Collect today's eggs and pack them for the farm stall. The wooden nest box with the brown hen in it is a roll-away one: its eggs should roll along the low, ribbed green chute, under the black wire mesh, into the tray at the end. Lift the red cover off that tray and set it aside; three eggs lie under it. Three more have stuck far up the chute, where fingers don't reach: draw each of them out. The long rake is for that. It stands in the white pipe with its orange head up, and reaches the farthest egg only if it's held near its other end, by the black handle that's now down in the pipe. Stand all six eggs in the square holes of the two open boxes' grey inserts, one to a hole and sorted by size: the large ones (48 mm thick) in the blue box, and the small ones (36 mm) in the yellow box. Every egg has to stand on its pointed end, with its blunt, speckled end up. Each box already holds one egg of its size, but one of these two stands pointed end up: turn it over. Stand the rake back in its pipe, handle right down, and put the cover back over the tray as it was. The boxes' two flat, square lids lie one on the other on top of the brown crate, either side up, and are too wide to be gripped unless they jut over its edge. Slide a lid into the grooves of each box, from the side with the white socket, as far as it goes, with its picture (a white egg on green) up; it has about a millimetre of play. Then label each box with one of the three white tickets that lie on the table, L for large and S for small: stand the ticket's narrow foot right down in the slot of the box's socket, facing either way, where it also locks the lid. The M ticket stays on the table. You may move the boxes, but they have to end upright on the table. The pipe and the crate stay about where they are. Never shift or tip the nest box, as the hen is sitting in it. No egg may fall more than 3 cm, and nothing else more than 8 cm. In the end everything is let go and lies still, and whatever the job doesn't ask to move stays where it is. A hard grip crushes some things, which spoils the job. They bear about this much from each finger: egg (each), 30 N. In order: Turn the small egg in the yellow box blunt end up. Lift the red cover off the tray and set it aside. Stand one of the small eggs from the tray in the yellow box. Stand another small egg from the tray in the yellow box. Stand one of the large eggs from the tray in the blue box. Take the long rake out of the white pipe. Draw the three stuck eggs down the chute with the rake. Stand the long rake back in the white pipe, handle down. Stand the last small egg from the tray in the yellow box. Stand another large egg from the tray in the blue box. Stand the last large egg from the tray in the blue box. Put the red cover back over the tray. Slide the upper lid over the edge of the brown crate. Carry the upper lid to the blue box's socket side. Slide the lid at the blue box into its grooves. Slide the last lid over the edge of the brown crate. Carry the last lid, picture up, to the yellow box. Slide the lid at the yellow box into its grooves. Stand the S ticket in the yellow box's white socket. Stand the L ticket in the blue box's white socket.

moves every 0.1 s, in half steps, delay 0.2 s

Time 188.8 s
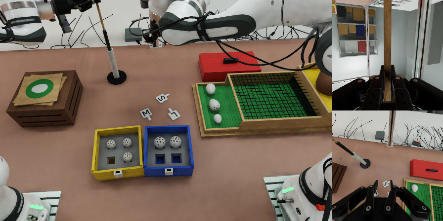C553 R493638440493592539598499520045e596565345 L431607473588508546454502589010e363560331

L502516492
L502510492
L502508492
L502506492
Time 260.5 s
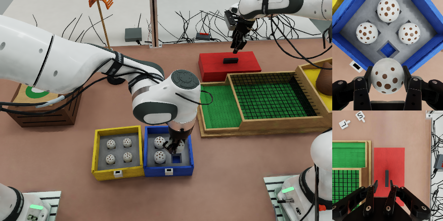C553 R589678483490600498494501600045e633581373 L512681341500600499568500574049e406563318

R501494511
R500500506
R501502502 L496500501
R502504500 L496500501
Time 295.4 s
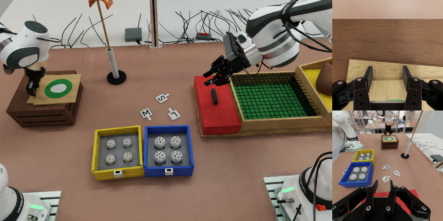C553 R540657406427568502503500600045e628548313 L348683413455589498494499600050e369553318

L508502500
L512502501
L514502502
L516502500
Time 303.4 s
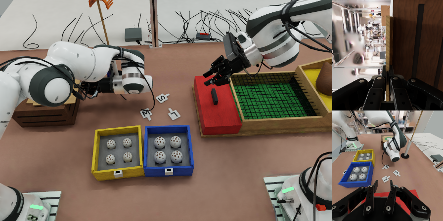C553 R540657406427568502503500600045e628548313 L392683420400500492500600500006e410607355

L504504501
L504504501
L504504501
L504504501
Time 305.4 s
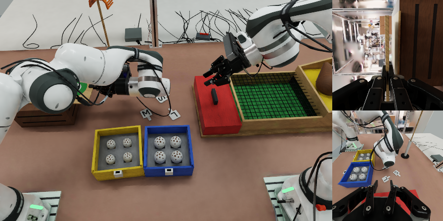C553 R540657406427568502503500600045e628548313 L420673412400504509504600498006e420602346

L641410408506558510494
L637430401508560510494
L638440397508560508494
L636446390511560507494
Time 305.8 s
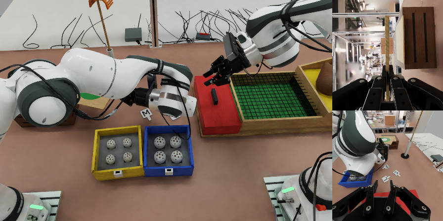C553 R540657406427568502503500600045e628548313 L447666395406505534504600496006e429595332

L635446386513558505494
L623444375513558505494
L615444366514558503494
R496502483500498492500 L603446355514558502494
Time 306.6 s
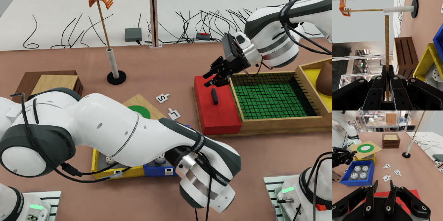C553 R538659400434575497499503600045e627548310 L489666343439505579499600493006e441593302

R454516319499496430500 L568474340516556496494
R456516311502496428500 L552496336516554496494
R458518312502494428500 L541516333514552495494
R460520316500494428500 L535532331514552493494
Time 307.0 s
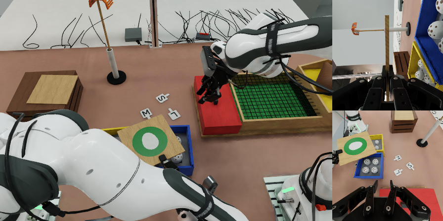C553 R531662376462592493496506600045e626548303 L498667318459505591498600494006e443594289

R454516325496494427500 L534538329514550493494
R447512344495494433500 L531540347513546491494
R433514357491494440500 L533540364511540490494
R432516394487496455500 L533538411509530490494
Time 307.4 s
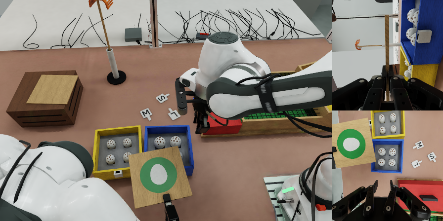C553 R528664346504600494494506600045e622549299 L501677290482503598496600496006e444600275

R436518420486498467500 L533540453507520489494
R447518456486500482500 L530536495507512489494
R459514473487500493500 L528534522505506489494
R469508484490500498500 L527518525505504489494
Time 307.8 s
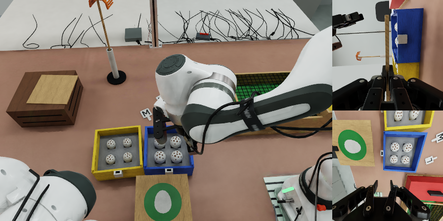C553 R523666333526596493493509599045e613550309 L501688276494502600495600498006e445608265

R477502486 L528504522505506489494
R480498489 L528486511505508489494
R482498489 L528476505505508489494
R485500488 L526470503505508489494
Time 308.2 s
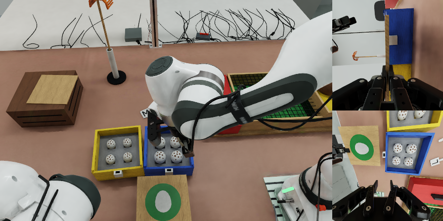C553 R522667332527596490494512599045e610551316 L502695280493502600495600498006e446613265

R488502491 L526468503505508489494
R491504494 L524468502505508489494
R496504499 L524470504505508489494
L518472503504506491494
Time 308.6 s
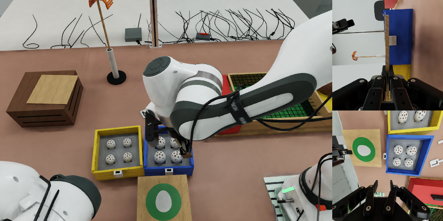C553 R520666330527596490493513599045e609551316 L503695280493501600496600498006e446613265

L510476502503504495494
L503478503
R501498502 L500482502
R501498502 L498488501
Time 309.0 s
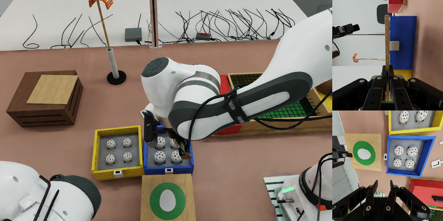C553 R519667330527596489493514599045e608552318 L505693280495500600500600500006e446613265

L496494501
L495500503
L495502503
L495502503
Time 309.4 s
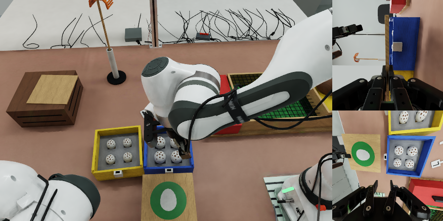C553 R519667330527596489494514599045e608552318 L505691280496500600501600500006e446612265

hold
hold
hold
hold
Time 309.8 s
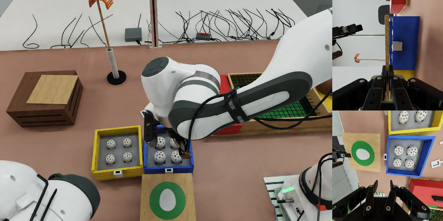C553 R519667330527596489494514599045e608552318 L505691280496499600500600501006e446612265

hold
hold
hold
hold
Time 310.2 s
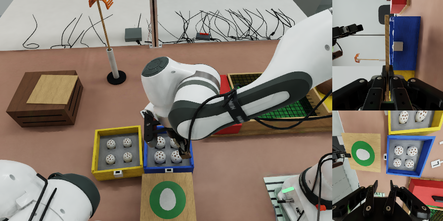C553 R519667330527596489494514599045e608552318 L505691280496499600500600501006e446611266

hold
L501502502
L503502505
L506502516496500501494
L508500525
L510498532494500500494
L511496536493500502494
L511496530493500502494
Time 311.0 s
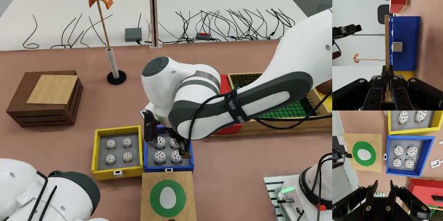C553 R519667331527596489494513599045e609552317 L505691283495501600500600499006e446610268

L509496521
L506498510
L504500501
L503500497
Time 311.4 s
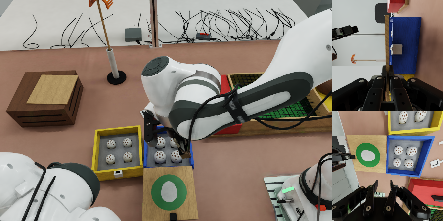C553 R519667331527596489494513599045e609552317 L506691287494503600500600497006e446608270

L505502497
L504500499
L504498501
L504496501
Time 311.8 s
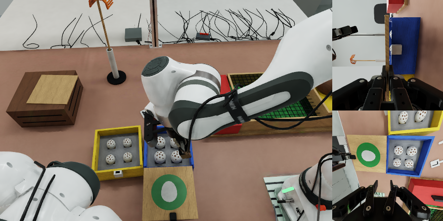C553 R519667331527596489494513599045e609552317 L506691287495504600500600496006e446608271

L504496501
L504498501
hold
hold
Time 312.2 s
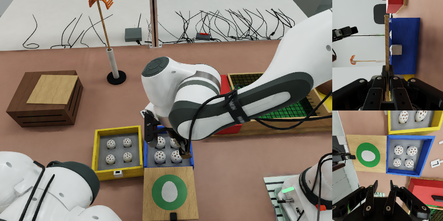C553 R520667330527596489494513599045e609552317 L507691287495504600499600496006e446607271

hold
L501502502
L502504500
L502508500
L502512500
L502516500
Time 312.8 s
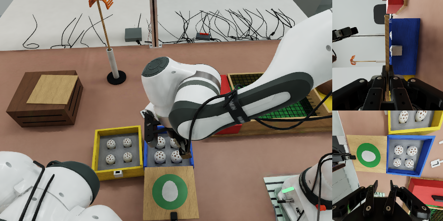C553 R520667330527596489494513599045e609552317 L507691287495504600499600496006e446607271

L500520500504500501494
L500520500
L501520496
L500518494
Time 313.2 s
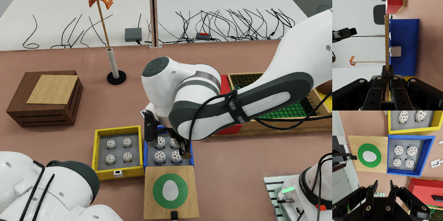C553 R520667330527596489494513599045e609552317 L507692288496504600499600496006e446608271

L500516492
L502514492
L502514492
L502514492
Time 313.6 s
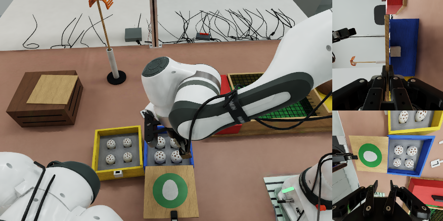C553 R520667330527596489494513599045e609552317 L507693288496503600498600497006e446609270

L502512492
L501510494
L501506494
L501504496
L501502496
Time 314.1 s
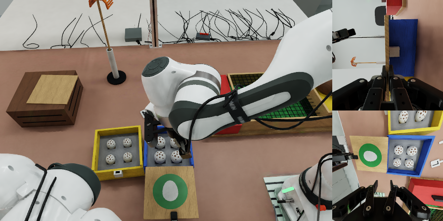C553 R520667331527596489494513599045e609551317 L507694288496502600498600498006e447610270

hold
hold
hold
hold
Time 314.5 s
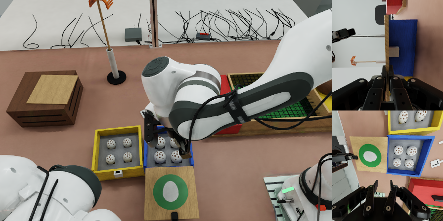C553 R519667331527596489494513599045e609551317 L508694288496502600499600498006e447611269

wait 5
R499504510499492504460 L497500503
R496506522496484507460 L496500507
R492516547490464514460 L497500514
R490524572484450521474 L495500519
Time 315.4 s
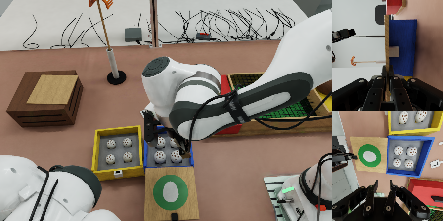C553 R519667332525596489488514598018e609551318 L508694287496502600499600498006e447611269

R486532595479434526489 L494502530
R484538610474424528500 L494502538
R480544610472418530500 L492502546
R473550607469416531500 L494502548
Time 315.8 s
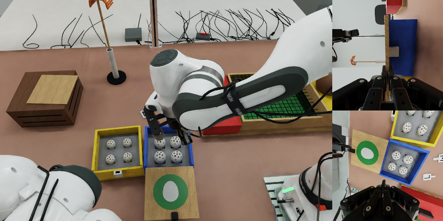C553 R518671347516598489452517586000e609552321 L507694289495502600499600498006e447611270

R466556601465416532500 L494500548
R460556599463416532500 L496498547
R451554601461416533500 L496496540499506498494
R446552606461416533500 L497494536499508498494
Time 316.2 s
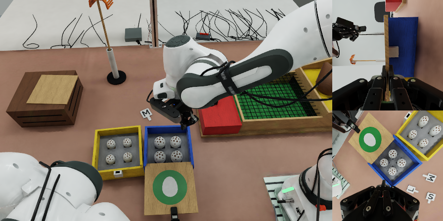C553 R517676363508598484420516558000e609554330 L507695293493502600498600498006e447611272

R445550602463420532500 L499492529499508498494
R452548597466426528500 L498490524499508498494
R460540574472442522500 L498490522499508496494
R467532558476456514500 L499492520499506496494
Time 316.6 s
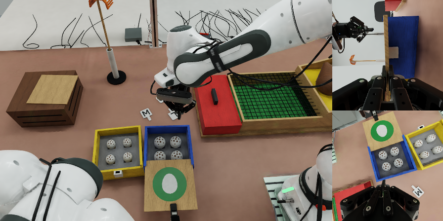C553 R513682378502596472401506516000e606562346 L507695295493502600497600498006e448610274

R475522533483474508500e492564579 L499492520499506496494
R481514516487486503500 L499492520499506496494
R487508503489494501500 L497492518499506498494
R492504500492496500500 L497492514
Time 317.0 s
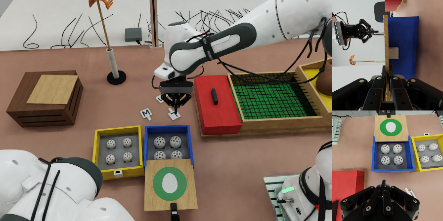C553 R510686386501594466400500498000e605569356 L507695296494502600498600498006e447609274

R494502500492498500500 L494494507
R496504501492498498500 L496498501
R495506503492500500500 L497500497
R495510503 L497500495
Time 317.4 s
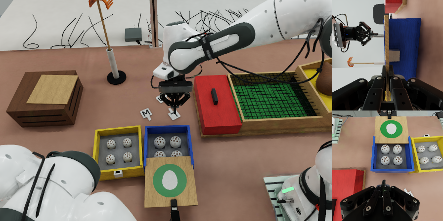C553 R510685385502594465400500496000e605571358 L507694298496504600499600496006e447606276

R496510501 L499500496
R497506497 L501498496
R497502495 L501498496
R499496496 L501498496
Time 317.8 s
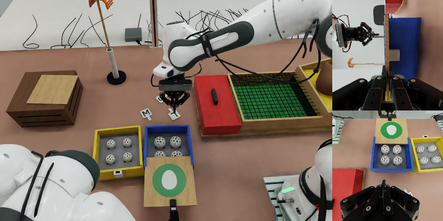C553 R509687386501592461400499497000e605573361 L506694298496503600499600497006e447606276

R503494497 L501498496
R504496499 L501498496
R506496500 L501500496
R506498501 L501500496
